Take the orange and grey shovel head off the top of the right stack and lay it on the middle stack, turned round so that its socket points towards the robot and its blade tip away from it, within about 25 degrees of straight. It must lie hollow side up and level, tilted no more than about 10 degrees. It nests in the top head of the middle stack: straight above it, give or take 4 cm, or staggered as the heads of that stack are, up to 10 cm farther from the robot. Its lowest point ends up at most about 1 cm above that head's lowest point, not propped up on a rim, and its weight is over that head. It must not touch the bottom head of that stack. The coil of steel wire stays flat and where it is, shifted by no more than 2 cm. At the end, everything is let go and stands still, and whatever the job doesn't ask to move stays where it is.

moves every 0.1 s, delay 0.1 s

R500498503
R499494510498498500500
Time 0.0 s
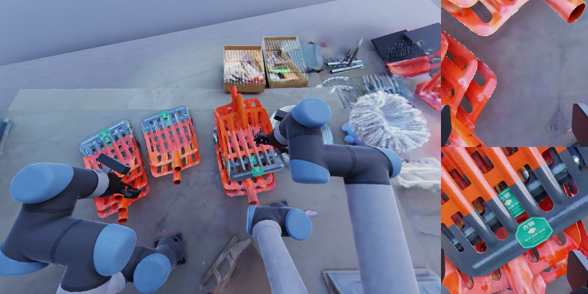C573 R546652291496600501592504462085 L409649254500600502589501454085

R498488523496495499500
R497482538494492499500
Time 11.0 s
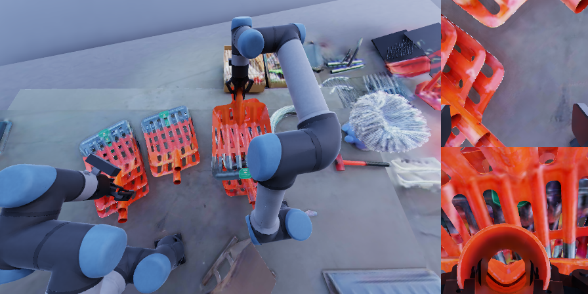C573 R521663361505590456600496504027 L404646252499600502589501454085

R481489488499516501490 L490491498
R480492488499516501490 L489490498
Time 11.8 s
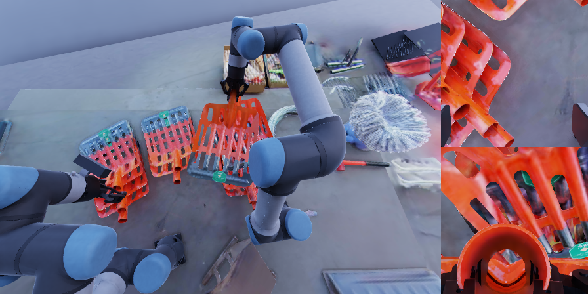C573 R512660356493589455598497478027 L400642251499600502589501454085

R481498488500516502490 L499498501
R480498488500516502490 L500498501
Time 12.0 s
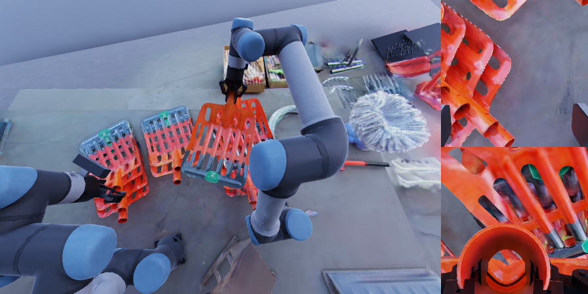C573 R510660355490589455596497472027 L399642251499600502589501454085

R479498487499517502490
R481498489499515502490
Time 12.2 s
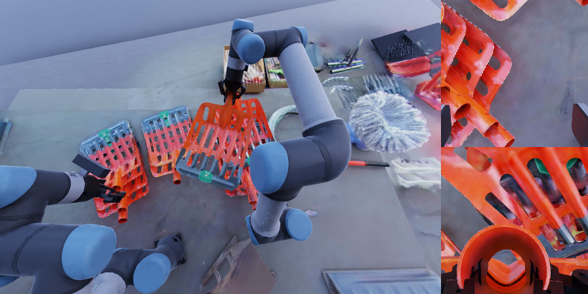C573 R508660353486589456594497466027 L399642251500600502589501454085

R481498489499515502490
R480498488499516502490
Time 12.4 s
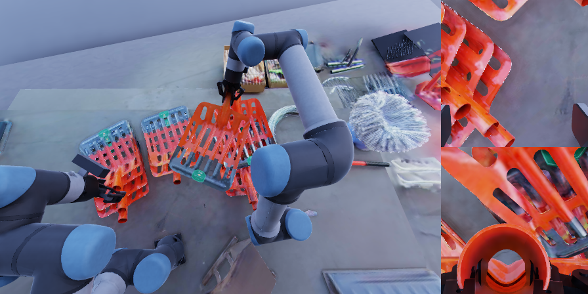C573 R505660352483589457591498459027 L399642251500600502589501454085

R479498488500517502490
R481497489500515502490
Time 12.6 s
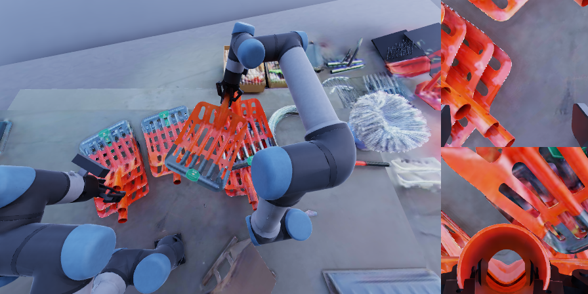C573 R503660351480588457589498454027 L399642251500600502589501454085

R480497489500516502490
R480497488500516502490
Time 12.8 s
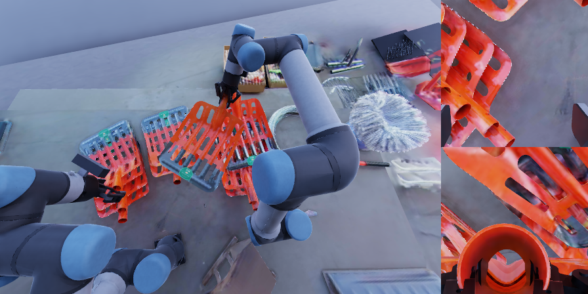C573 R501660350477588459585498448027 L399642251500600502589501454085

R478498488500517502490
R481498489500515502490
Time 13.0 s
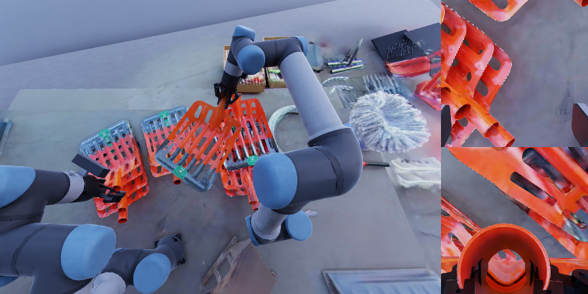C573 R499660348474588460582499443027 L399642251500600502589501454085

R480498489500515502490
R480497488500516502490
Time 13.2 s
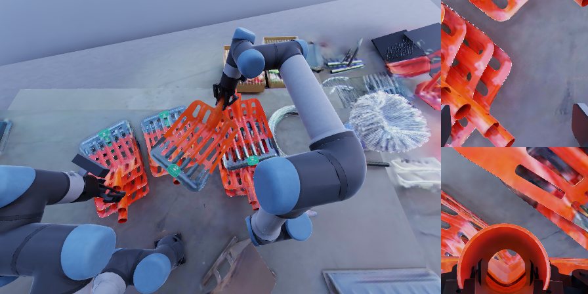C573 R497660347471588462578499437027 L399642251500600502589501454085

R478497488500517501490
R481497489500515501490
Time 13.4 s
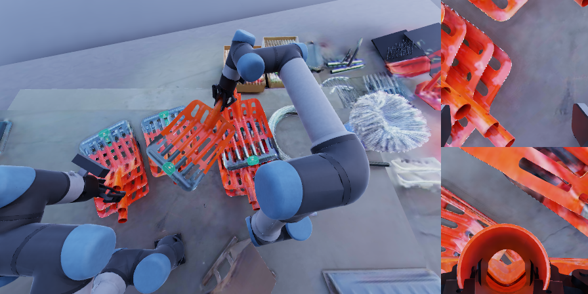C573 R494660346468588464574499432027 L399642251500600502589501454085

R480497489500516501490
R480497489500516501490
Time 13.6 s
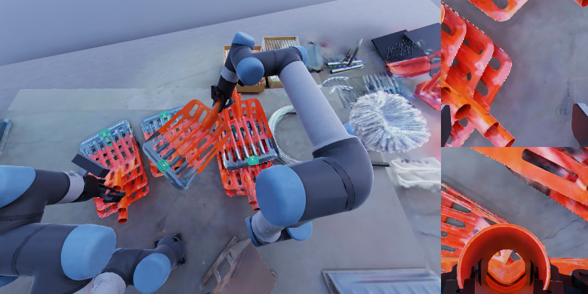C573 R492660344466588466569499428027 L399642251500600502589501454085

R478497488500517501490
R481497490500515501490
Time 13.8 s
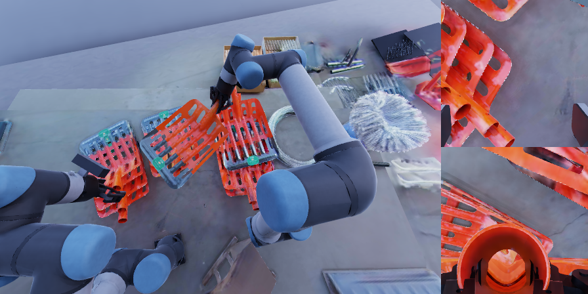C573 R490660343464588468564499423027 L399642251500600502589501454085

R480497489500515502490
R479497489500516502490
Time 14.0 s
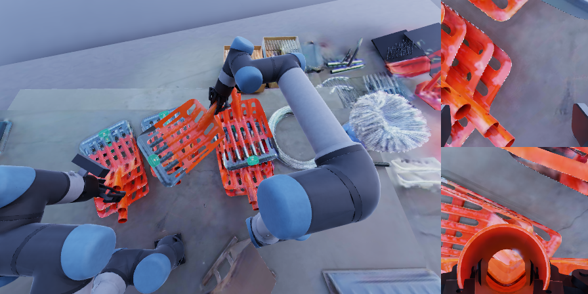C573 R488660342462588471559498419027 L399642251500600502589501454085

R478497489501517502490
R480497490501515501490
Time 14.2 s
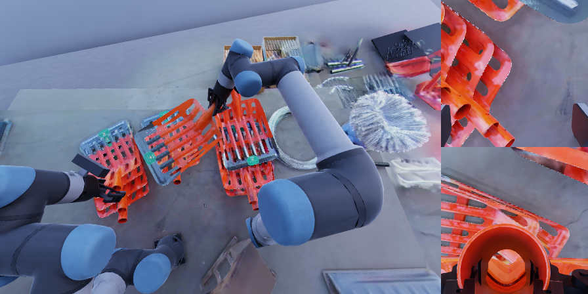C573 R486660341460588473554498416027 L399642251500600502589501454085

R480497490501515501490
R479497489501516501490
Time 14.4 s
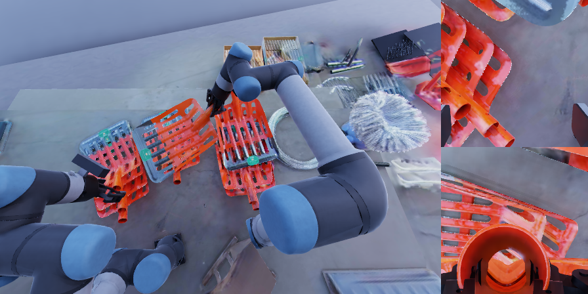C573 R483660339458588476548499412027 L399642251500600502589501454085

R478497489500517501490
R481496490500515502490
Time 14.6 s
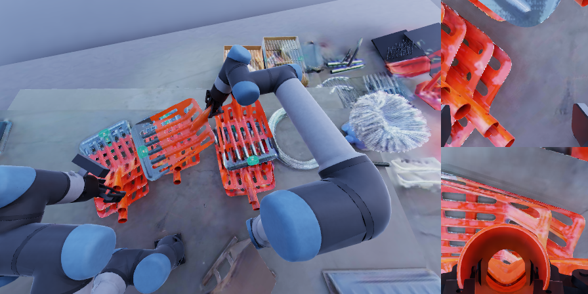C573 R481661338457588479542499409027 L399642251500600502589501454085

R480496490500515502490
R480496489501516502490
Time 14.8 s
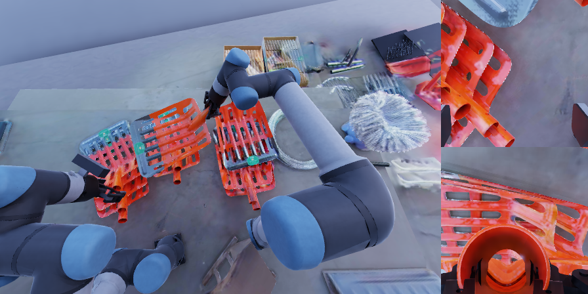C573 R479661337456588482536498407027 L399642251500600502589501454085

R478496489501517502490
R480496490501515501490
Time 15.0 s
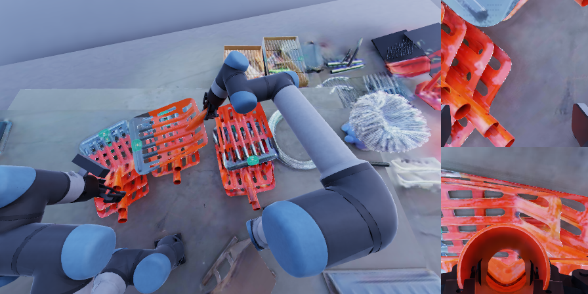C573 R477661336455588484530498405027 L399642251500600502589501454085

R480496490501515501490
R479495489501516501490
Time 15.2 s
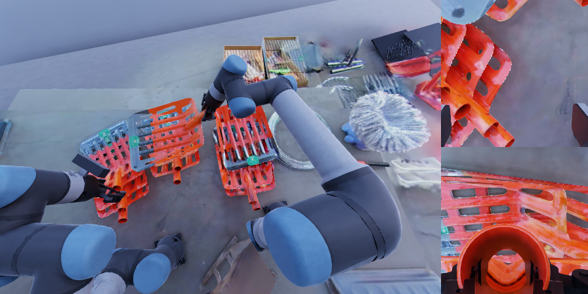C573 R475661334454588488523499403027 L399642251500600502589501454085

R479495489501517501490
R481495490501515501490
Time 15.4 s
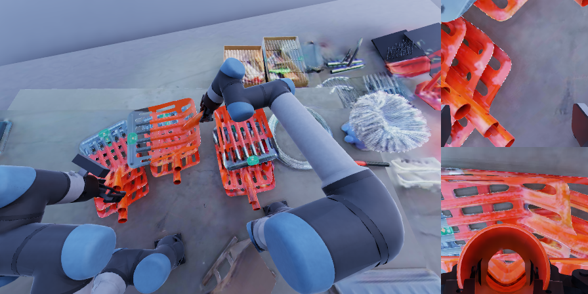C573 R473661333453588491517499401027 L399642251500600502589501454085

R481496490501515502490
R480496490501515502490
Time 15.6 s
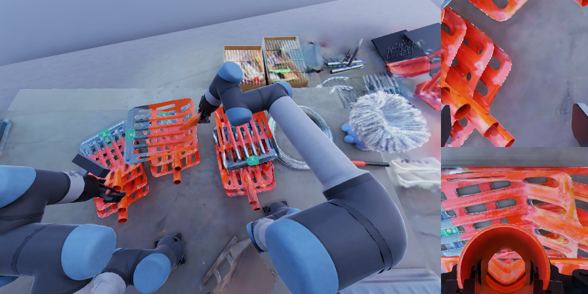C573 R470661332453588494510499401027 L399642251500600502589501454085

R479496490501516502490
R481495491501514501490
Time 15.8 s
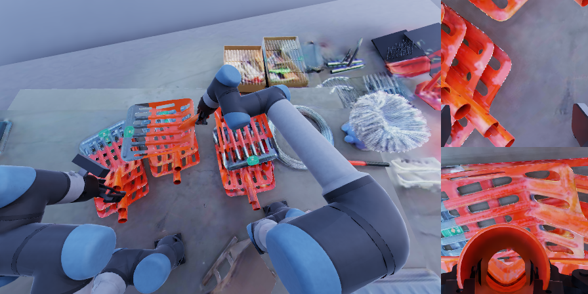C573 R468661331453588497504499400027 L399642251500600502589501454085

R481495491501515501490
R480495490501516501490
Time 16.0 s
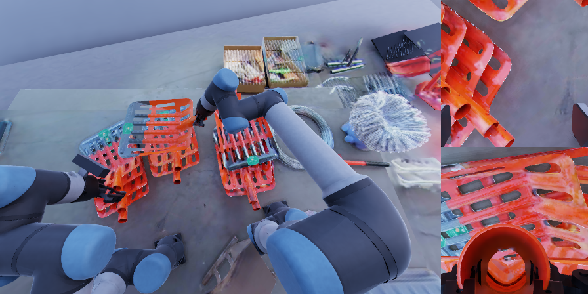C573 R466661329452588500497498400027 L399642251500600502589501454085

R479495489501517501490
R481495491502515501490
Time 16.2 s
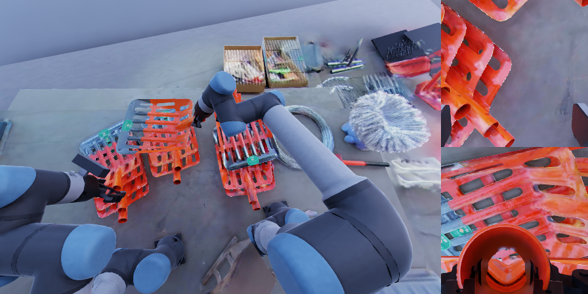C573 R464661328453588503491498400027 L399642251500600502589501454085

R481495490502515502490
R480496490502515502490
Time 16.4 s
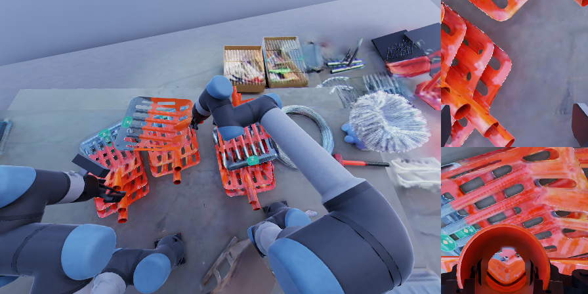C573 R462661327453588506484498401027 L399642251500600502589501454085

R479497490502516502490
R481497491501514501490
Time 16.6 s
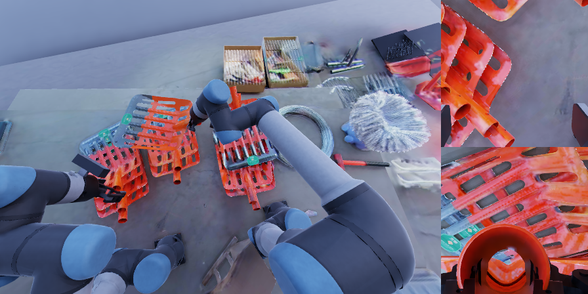C573 R460661326454588509478499402027 L399642251500600502589501454085

R481498491501515501490
R481499491501515501490
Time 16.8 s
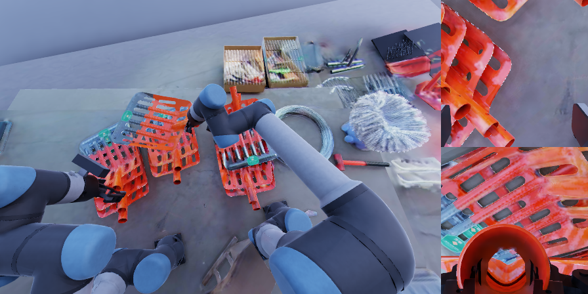C573 R458661324454588512472499404027 L399642251500600502589501454085

R480501490501516501490
R481501491501515501490
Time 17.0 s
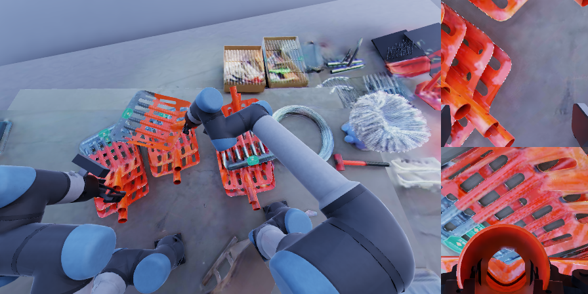C573 R456662323455588515466499406027 L399642251500600502589501454085

R481503491501515502490
R481505491501515502490
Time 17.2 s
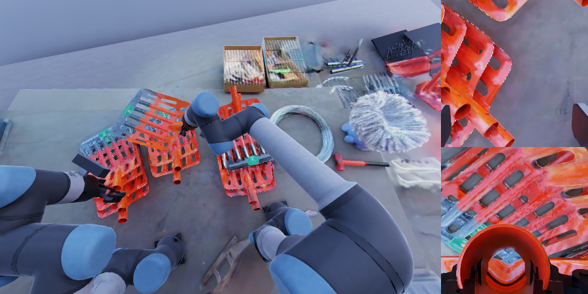C573 R454662322457588518460499409027 L399642251500600502589501454085

R480506491502515502490
R481506492502515501490
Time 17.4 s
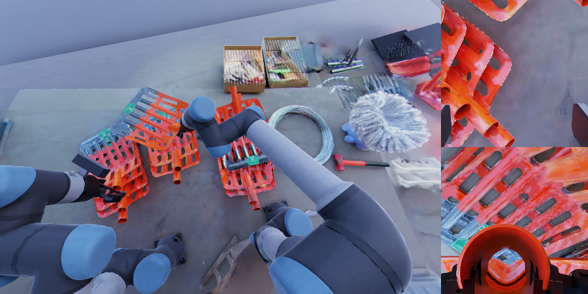C573 R452663321458588521454499411027 L399642251500600502589501454085

R481508492502515501490
R481509492501515501490
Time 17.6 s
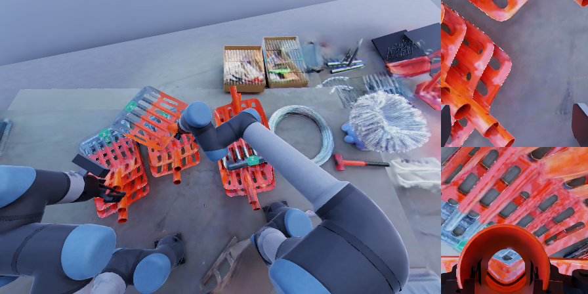C573 R449664319459588524448499414027 L399642251500600502589501454085

R481510491501515501490
R481510491501515501490
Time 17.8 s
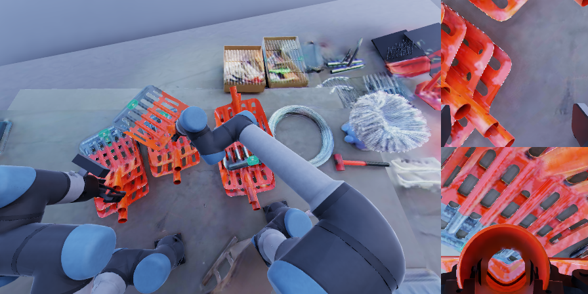C573 R447666318461588527443500418027 L399642251500600502589501454085

R485507493501512501490
R485508494501511501490
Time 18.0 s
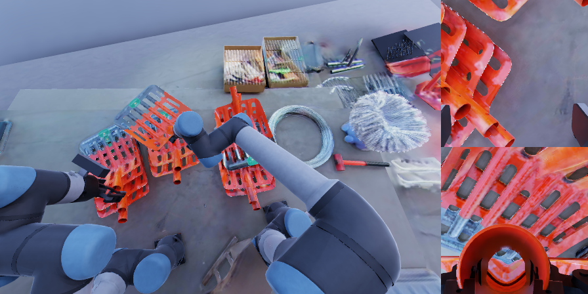C573 R446667317463588529438500422027 L399642251500600502589501454085

R485509494501511501490
R484510494501512502490
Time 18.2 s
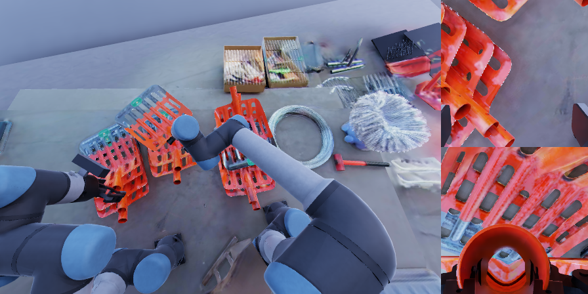C573 R444669316464588531434500425027 L399642251500600502589501454085

R483511493501513502490
R484509494502512502490
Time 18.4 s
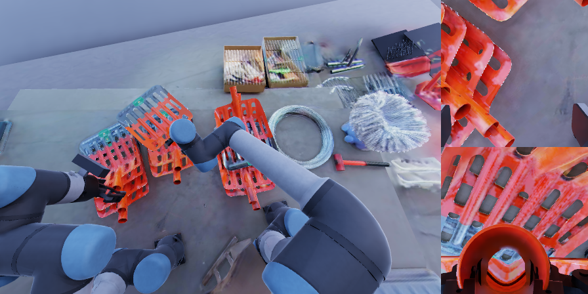C573 R443670315466588532431500428027 L399642251500600502589501454085

R484510494502512501490
R484510494502512501490
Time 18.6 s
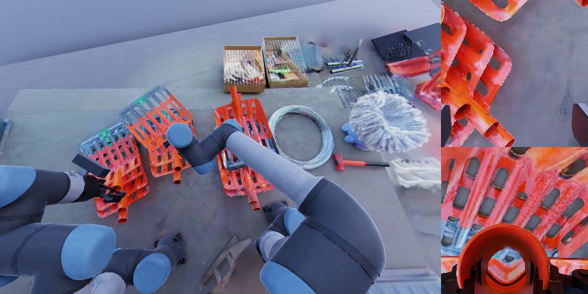C573 R441672314468588534427500432027 L399642251500600502589501454085

R484511495502512501490
R483511495502512502490
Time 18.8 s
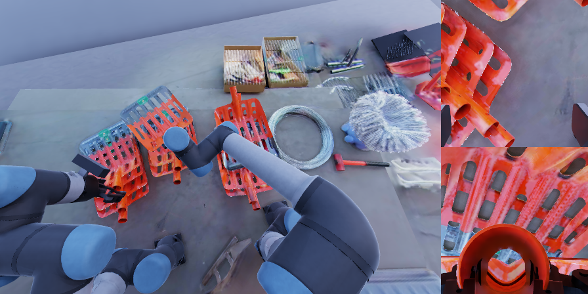C573 R440674313470588536424500435027 L399642251500600502589501454085

R483511495502512502490
R483511496502511502490
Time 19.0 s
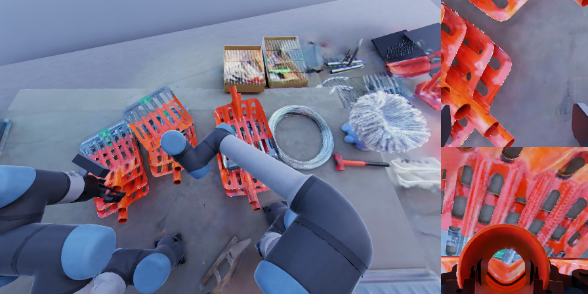C573 R438676312472588537420500439027 L399642251500600502589501454085

R484510496501511502490
R485509497501510502490
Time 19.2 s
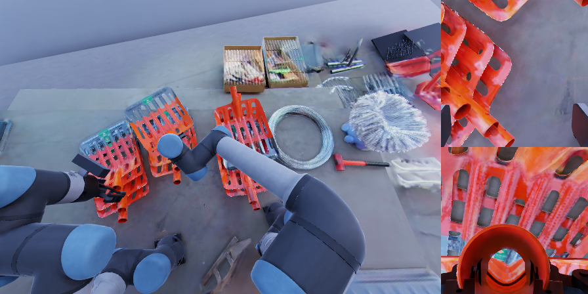C573 R436679311474588539418500443027 L399642251500600502589501454085

R486508497501509502490
R487507498502508502490
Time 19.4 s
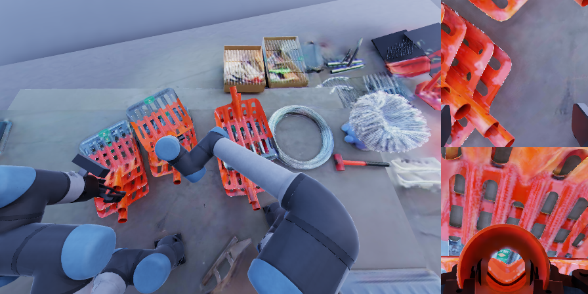C573 R435681310475588540415500447027 L399642251500600502589501454085

R487505499502507502490
R488504499502507501490
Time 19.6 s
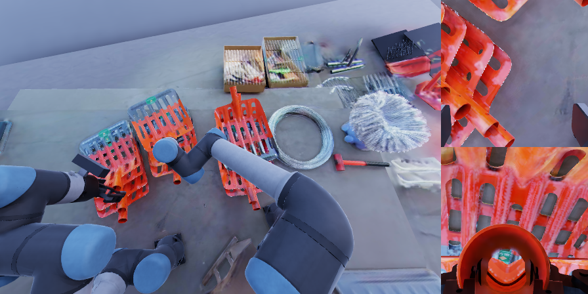C573 R434682309477588540413500450027 L399642251500600502589501454085

R489503500502506501490
R490502500502506501490
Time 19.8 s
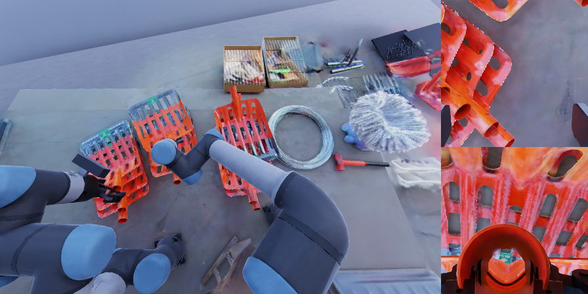C573 R433684309478588541412500452027 L399642251500600502589501454085

R491502500502505502490
R492501500501504502490
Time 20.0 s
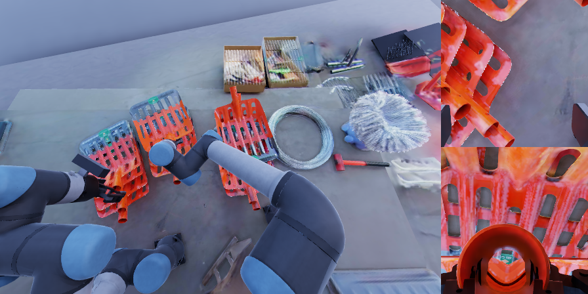C573 R432684308479588542411501455027 L399642251500600502589501454085

R492501501501504502490
R493500501501503502490
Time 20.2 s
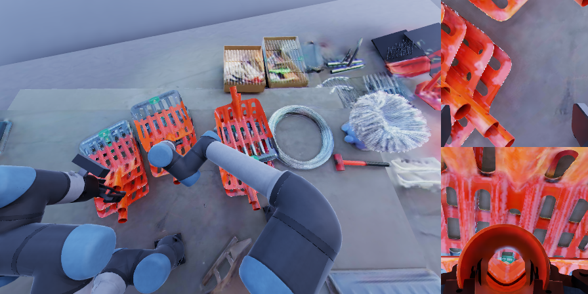C573 R432685308480588542410500456027 L399642251500600502589501454085

R493499502502503501490
R493499502502503501490
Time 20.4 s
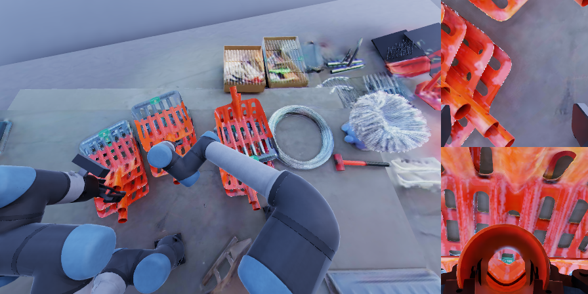C573 R431686307480588542410500457027 L399642251500600502589501454085

R493498502502503501490
R494498502502502502490
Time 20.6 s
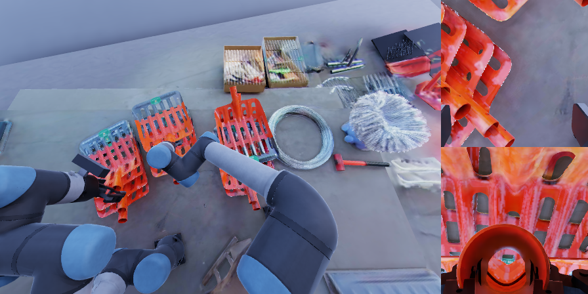C573 R431687307481588543409500458027 L399642251500600502589501454085

R494498502501502502490
R494498502
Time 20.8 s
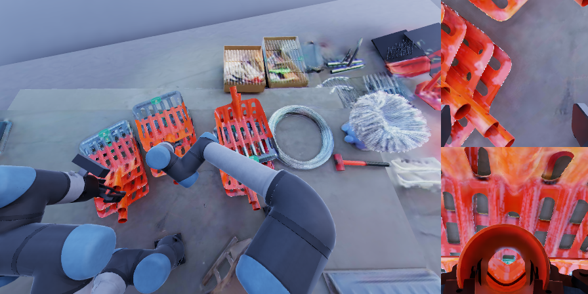C573 R430687307481588543409501459027 L399642251500600502589501454085

R494498502501502501490
R494498502
